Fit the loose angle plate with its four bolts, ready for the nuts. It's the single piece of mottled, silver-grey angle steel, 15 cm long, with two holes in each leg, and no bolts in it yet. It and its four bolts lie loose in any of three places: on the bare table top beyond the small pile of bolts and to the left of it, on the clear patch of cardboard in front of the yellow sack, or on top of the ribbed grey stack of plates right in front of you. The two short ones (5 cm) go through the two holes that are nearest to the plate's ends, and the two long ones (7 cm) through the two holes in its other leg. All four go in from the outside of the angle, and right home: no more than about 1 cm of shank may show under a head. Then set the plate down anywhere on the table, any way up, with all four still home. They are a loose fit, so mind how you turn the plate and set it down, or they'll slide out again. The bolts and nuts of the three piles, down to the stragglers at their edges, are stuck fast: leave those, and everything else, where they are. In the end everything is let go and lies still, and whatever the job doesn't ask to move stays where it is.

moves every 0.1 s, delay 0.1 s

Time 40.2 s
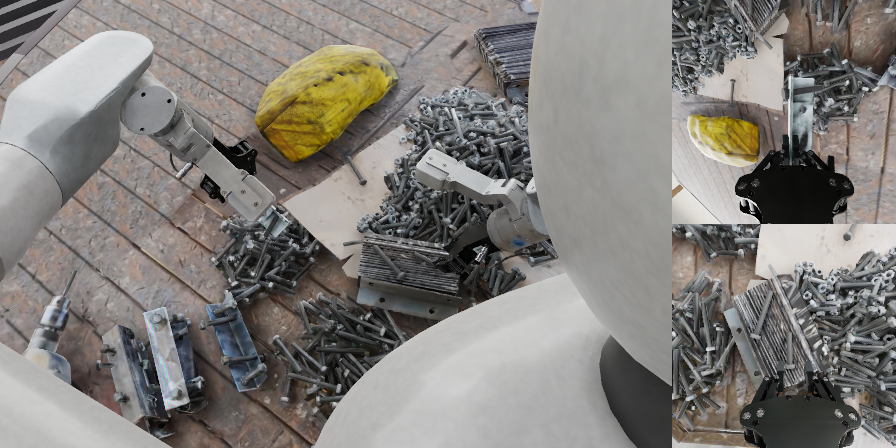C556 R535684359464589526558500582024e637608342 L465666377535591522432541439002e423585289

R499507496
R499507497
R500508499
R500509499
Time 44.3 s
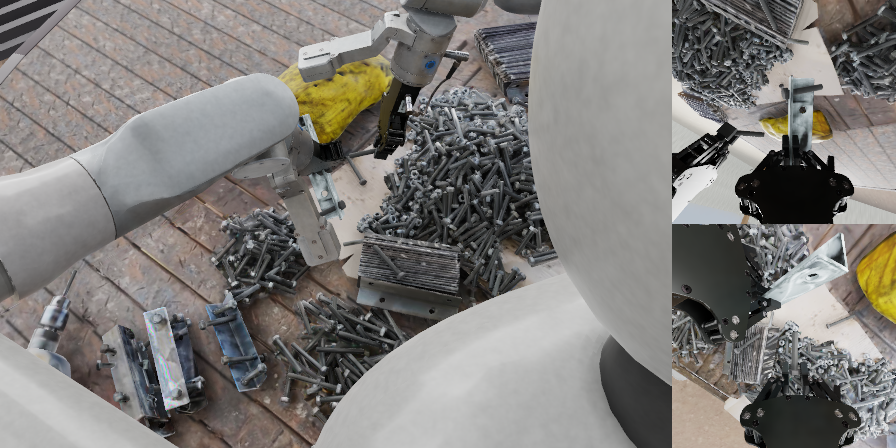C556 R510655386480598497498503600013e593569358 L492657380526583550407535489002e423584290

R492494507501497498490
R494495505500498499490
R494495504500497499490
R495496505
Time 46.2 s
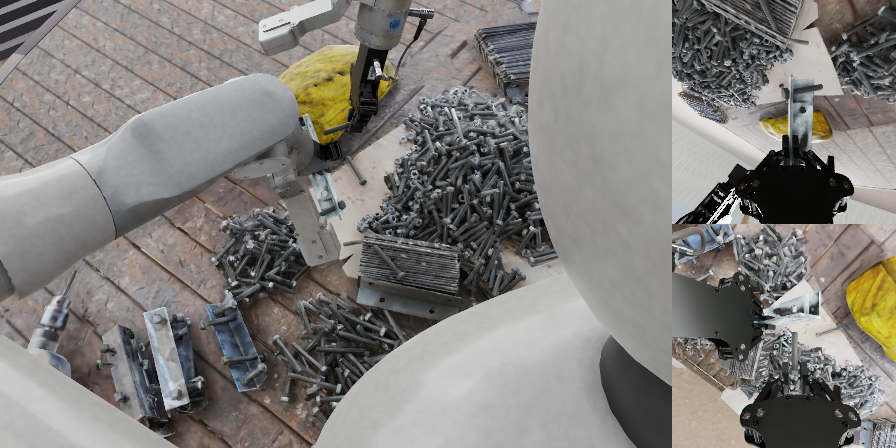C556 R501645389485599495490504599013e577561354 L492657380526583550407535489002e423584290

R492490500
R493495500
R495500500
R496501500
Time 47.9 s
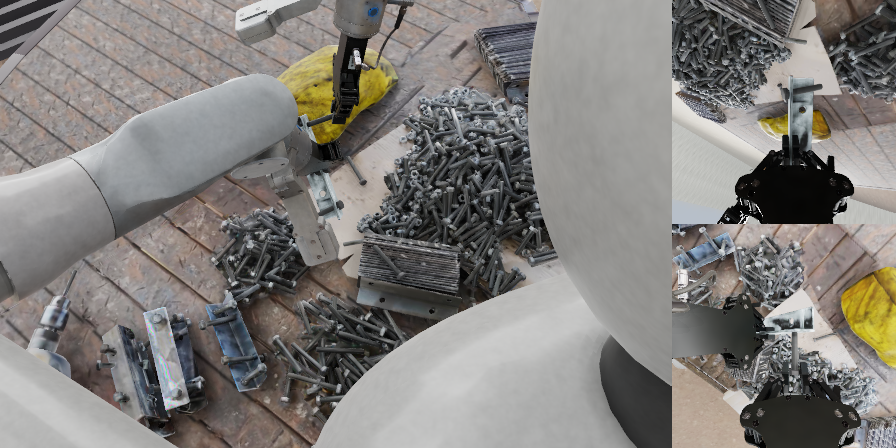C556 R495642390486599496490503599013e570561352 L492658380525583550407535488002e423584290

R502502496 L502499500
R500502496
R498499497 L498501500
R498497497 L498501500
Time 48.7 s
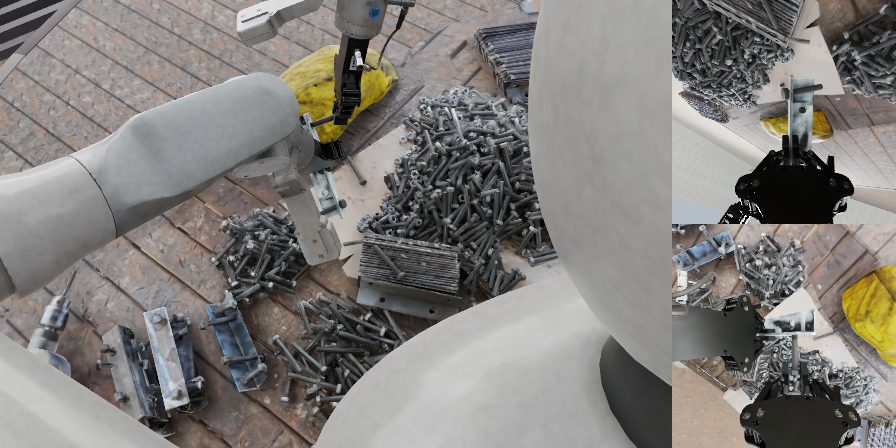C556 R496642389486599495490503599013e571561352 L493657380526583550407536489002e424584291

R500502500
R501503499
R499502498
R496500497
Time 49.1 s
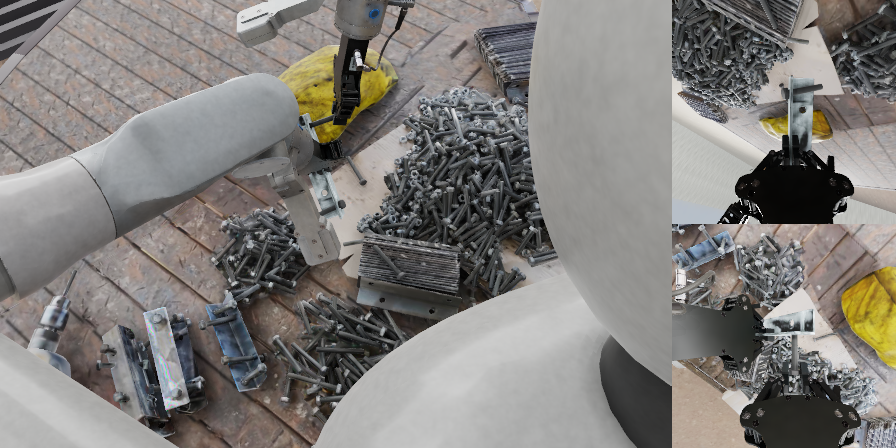C556 R495642390486599496490503599013e570561352 L492657380526583550407535489002e424584291

R497500497
R497500498
R498500498
R499500498
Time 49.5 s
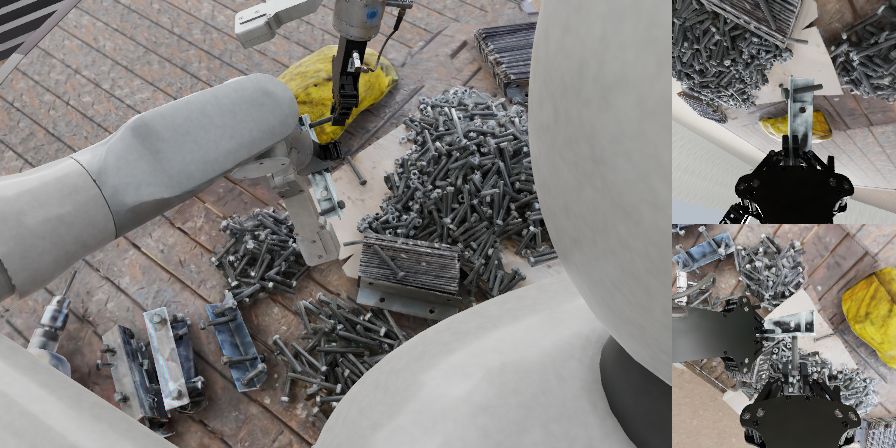C556 R495642389486599496490503599013e570561352 L492658380525583550407535489002e423584291

R499500498
R499500498
R499500498
R499500498
R499500498
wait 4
R494502499
R490504499
R489505499
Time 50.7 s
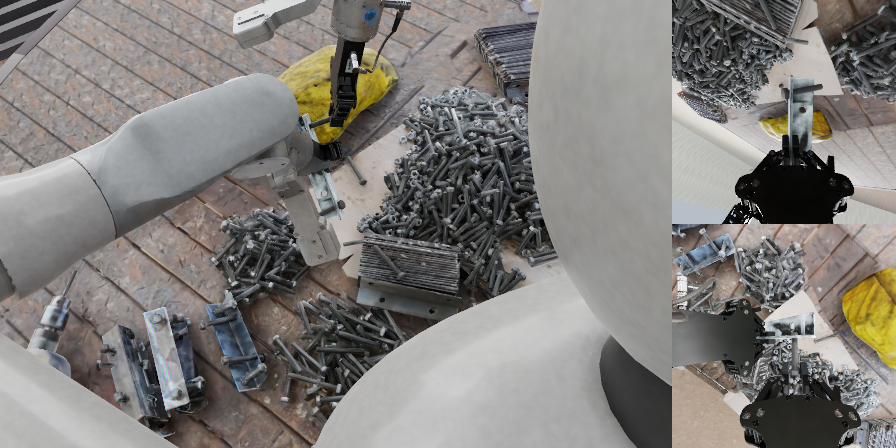C556 R494643389486599495491503600013e570561352 L492658380525583550407535489002e423584291

R493503500
R495503501
R494503501
R493503501501500499490
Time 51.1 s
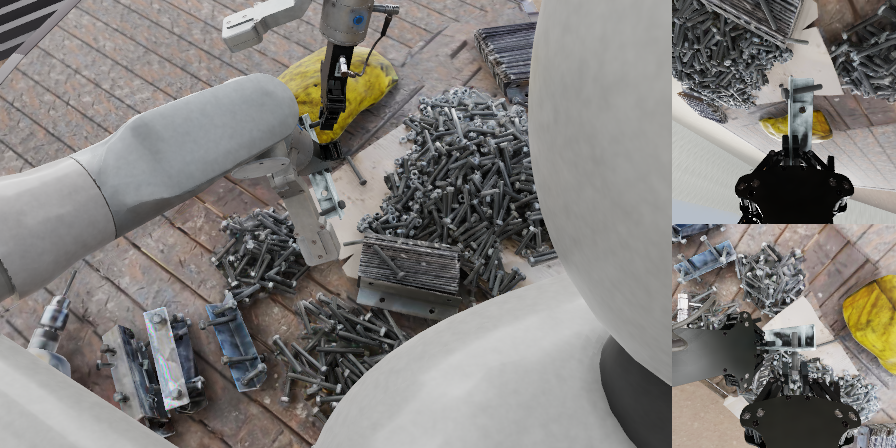C556 R491644389485599495490504599013e566563352 L492658380526583550407535489002e423584290

R494504501
R495504501
R497502502
R500501502
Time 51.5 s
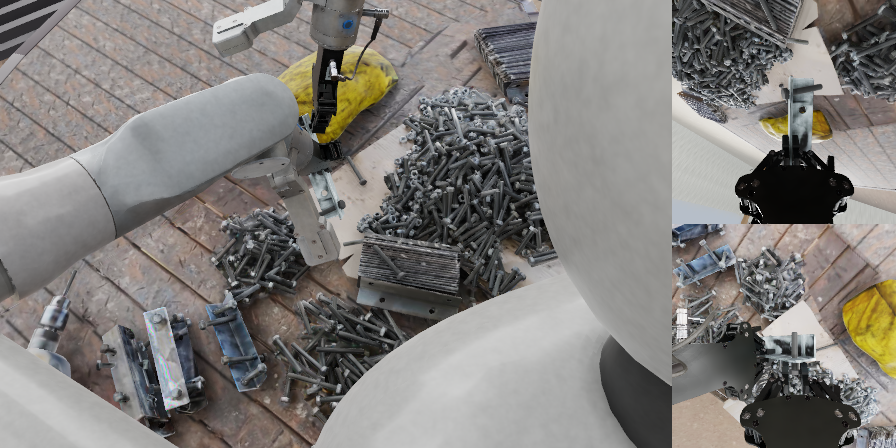C556 R488645388486599495490503599013e563565351 L492658380526583550407535489002e423584290

R501501502
R501501502
R501501502
R501501502
R501501502
R501501502
R501500502
R501500502
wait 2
R501500501500501500514
R501500501500501500512
R500500501500500500510
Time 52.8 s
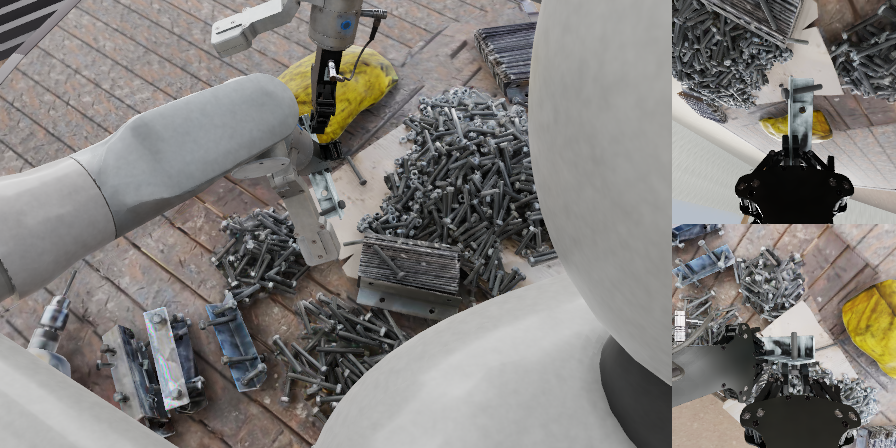C556 R488645389486599496491503600019e563565351 L492658380526583550407535489002e423584290

hold
hold
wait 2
R504495501
R507490501
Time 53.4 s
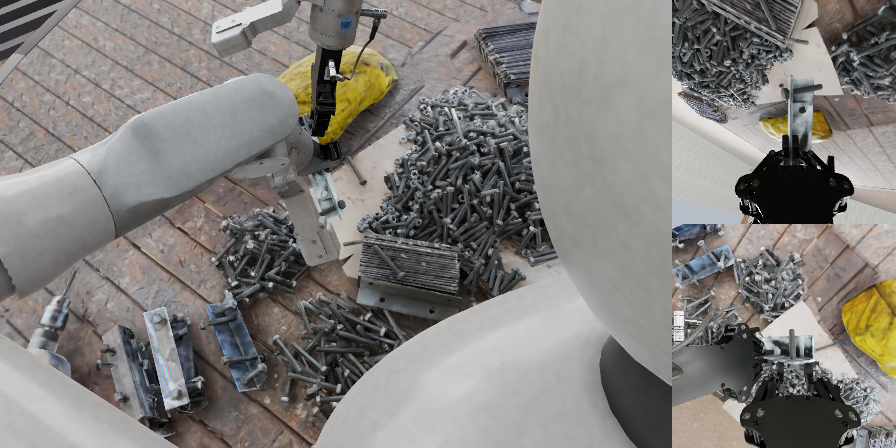C556 R488645389486599495490503599024e564565351 L492658380526583550407535489002e423584291

R512491505502508502500
R515496508503516504500
R517509509502519505500
R516521510502518505500
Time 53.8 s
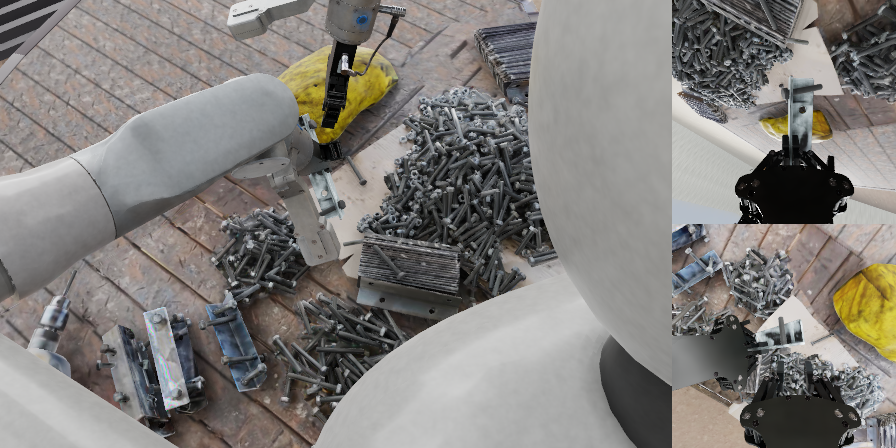C556 R493644392482598502506499600024e571564354 L492658380526583550407535489002e423584291

R515530508501518504500
R513530507501518505500e525526510
R511532506501518505500e521521507
R513531510503518503500
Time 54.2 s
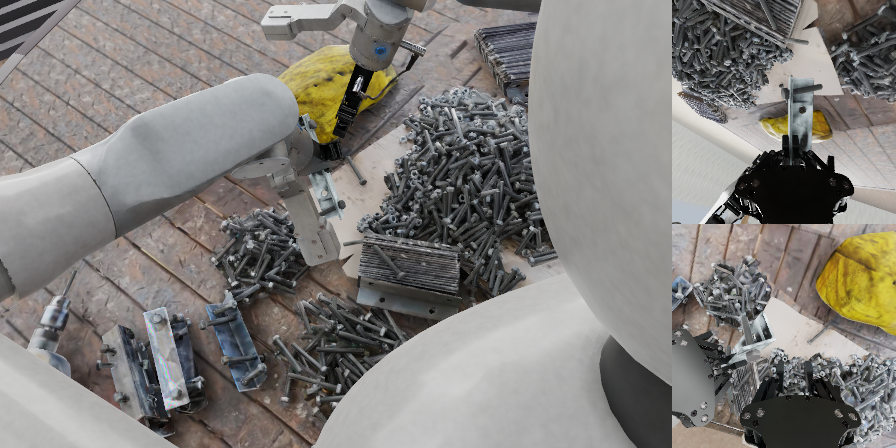C556 R497654397477597511533497595024e583574359 L492658380526583550407535489002e423584291

R511532508502518504500
R510532507502518505500
R510533508502518504500e509514502
R510533507502518504500e506516501
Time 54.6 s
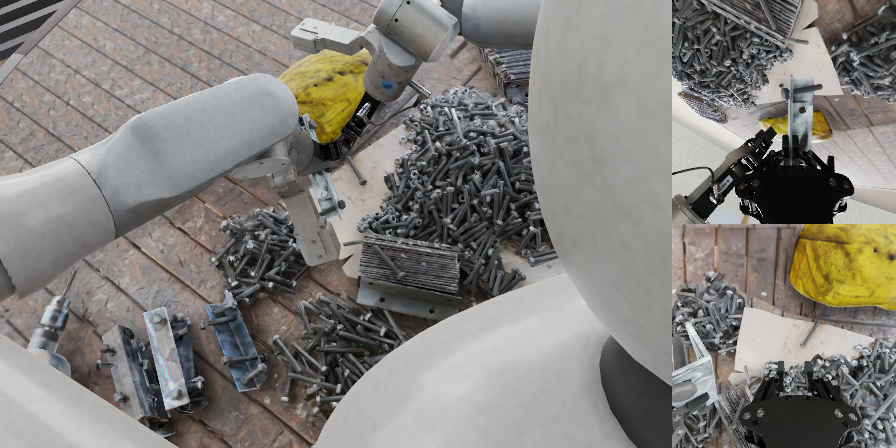C556 R501667402475594522557496582024e589582361 L492658380526583550407535489002e423584291

R510533508503518503500
R510534506502518504500
R506521502500510502500
R506520501500509502500e504522499
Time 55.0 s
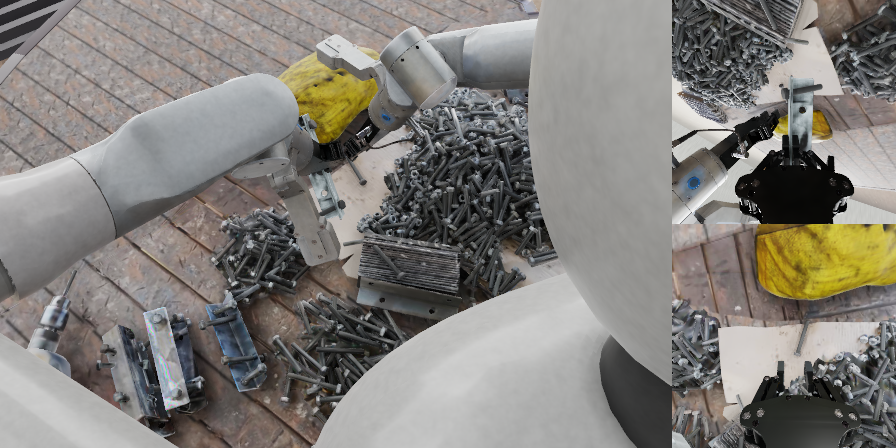C556 R504677405476592532575496566024e590589361 L492658380526583550407535489002e423584291

R504519505502512503500e504526498
R505523501500511503500
R502513500500506501500
R502509502501506501500
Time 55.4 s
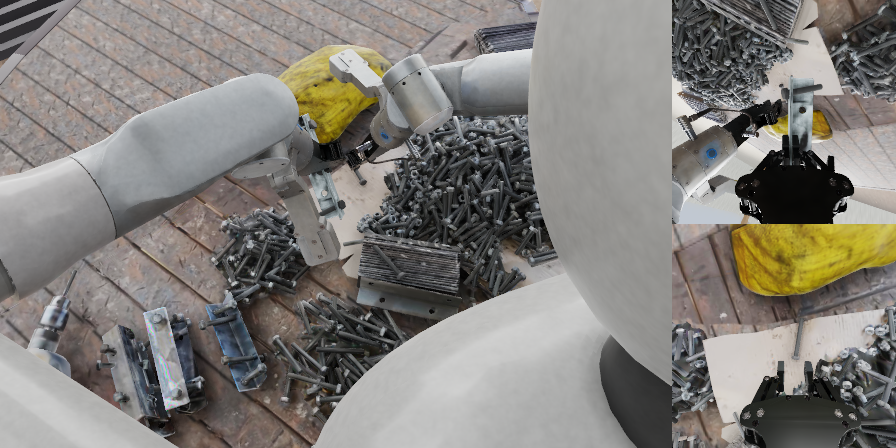C556 R506686407478590537584498555024e591597360 L492658380526583550407535489002e423584291

R500509502501506502500
R501511500500505501500e502517497
R501509500500505501500e502517497
R501509499499505502500
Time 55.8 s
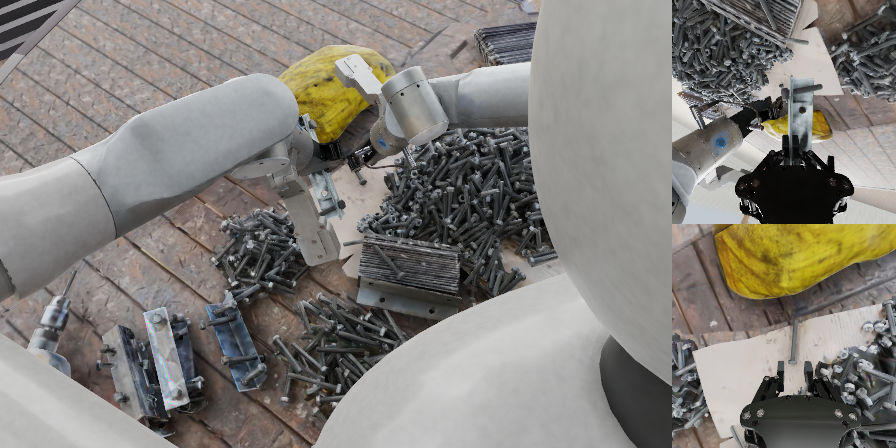C556 R506689408480589540588498548024e591601360 L492658380526583550407535489002e423584291

R502507501500504501500
R502506502501504501500
R500506501501504501500
R500504500
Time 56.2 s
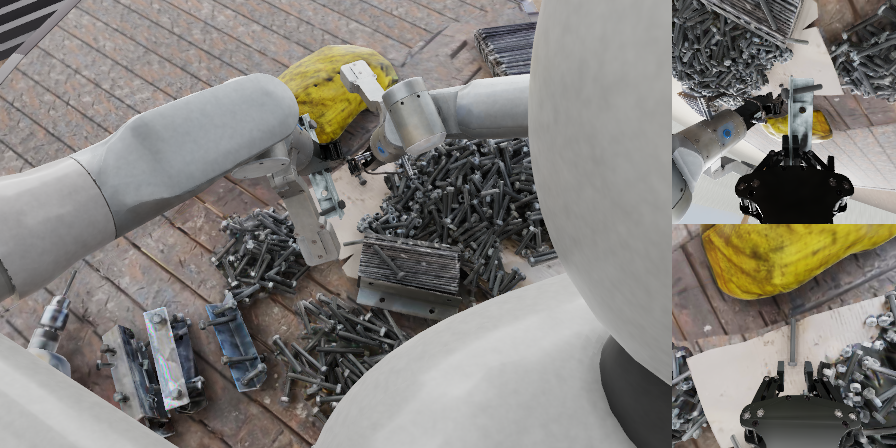C556 R507692408481589541590500543024e591605359 L492658380526583550407535489002e423584291

Re501506498
Re502505499
hold
R502499501
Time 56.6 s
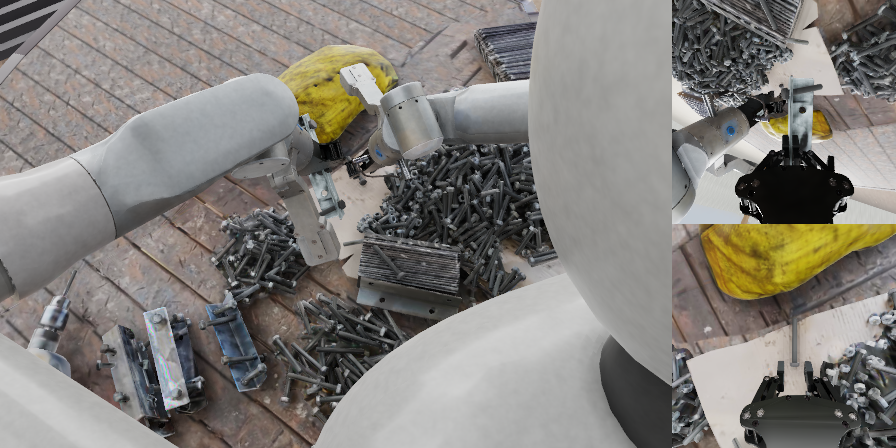C556 R506693408481589542591500542024e591607359 L492658380526583550407535489002e423584291

R502499501
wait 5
R499503500
R499506500499500499500
R499508500498500499500
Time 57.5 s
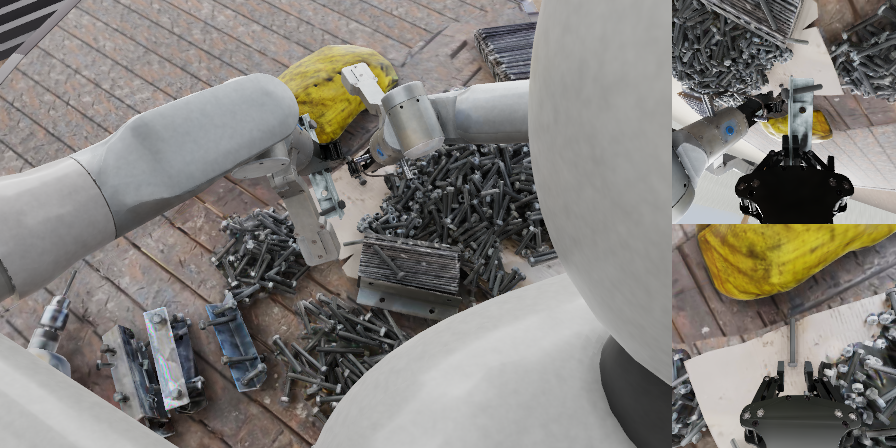C556 R507694408481589542591500541024e591607359 L492658380526583550407535489002e423584291

R499508499
R500509499498500499500
R499509499
R498508499e497509497
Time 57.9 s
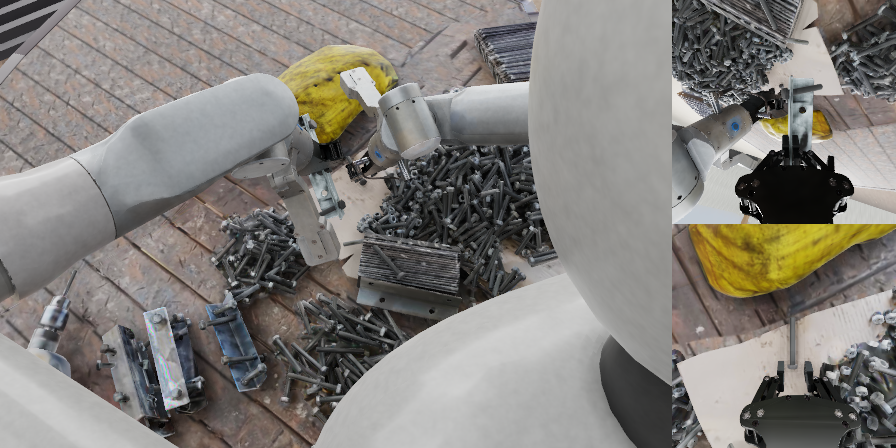C556 R507696408482590540591500541024e589608358 L492658380526583550407535489002e423584291

R499509499e499510497
R500509498
R499508499
R499507500
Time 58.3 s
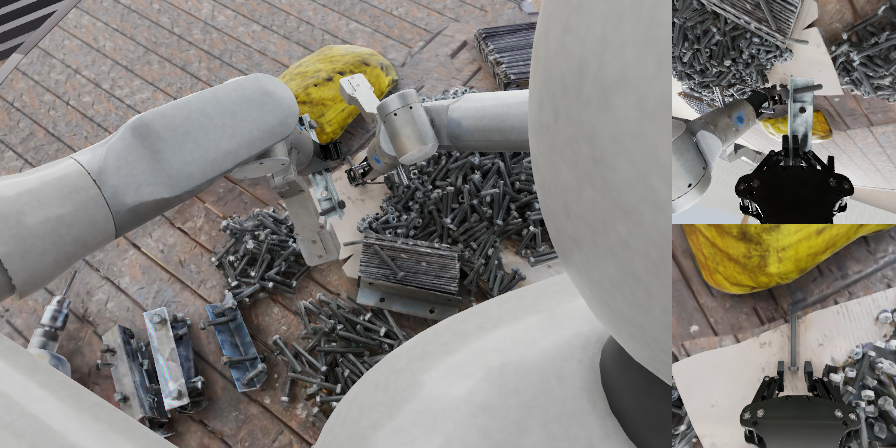C556 R507699408483590539591500541024e589611357 L492658380526583550407535489002e423584291

R499507500
R500506500
R499504499
R499502500
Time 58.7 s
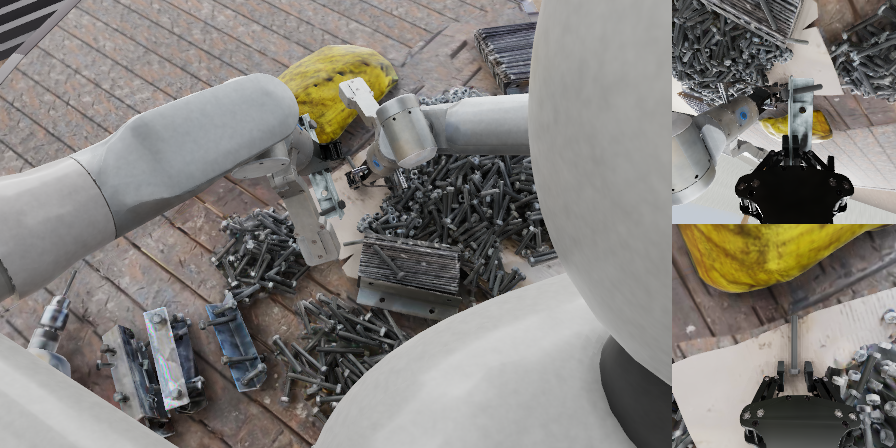C556 R507701408482590539591500541024e588612357 L492658380526583550407535489002e423584290

hold
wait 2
R500501500500500500476 L500498499506505499497
R500501499499500500476 L500497498512510498497
R500501500500500500486 L496498494512511497497
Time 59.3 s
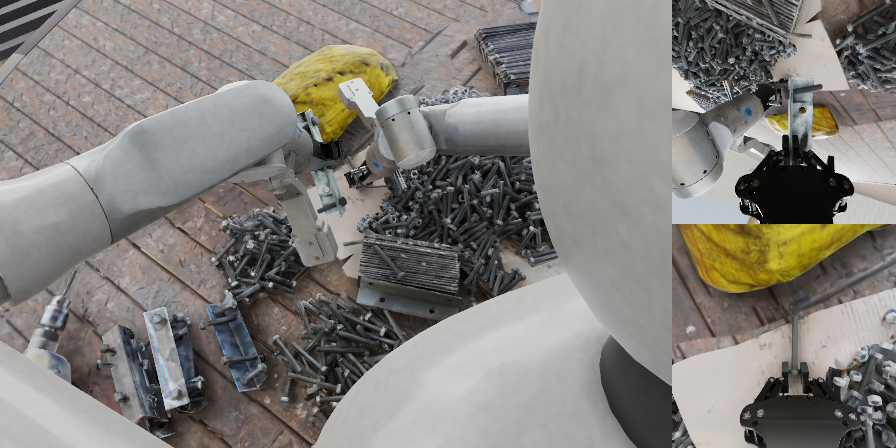C556 R506702408482590539591500541014e588612357 L493656381528580553407536494002e423584289

R500500500500500500487 L495497493512510497497
R500496499500500500487 L495496494513510497497
R500491499500500500487 L496497493513510497497
R501484498500492499490 L495497493512510497497
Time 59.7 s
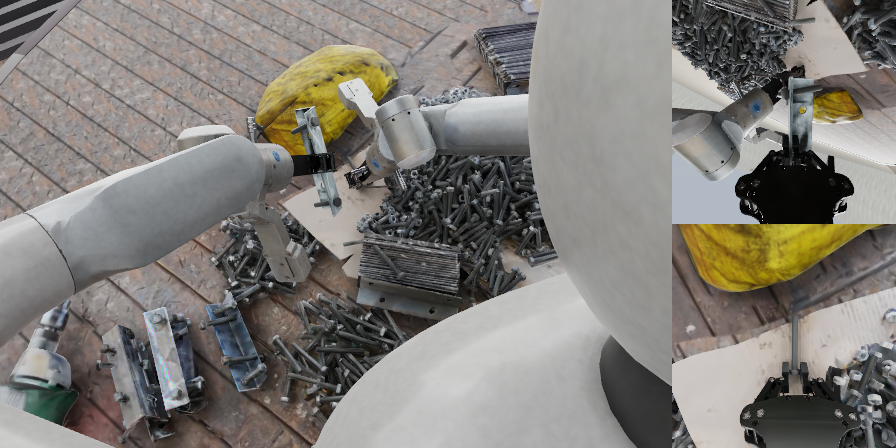C556 R507701407482590539591500542014e588611357 L492654379542566563410538520002e417587279

R502479498500485497490 L495497494512510497497
R505473495500482496490 L495496495513510497497
R506469491500482496490 L495497494513510497497
R507467490500482496490 L494497495513510497497
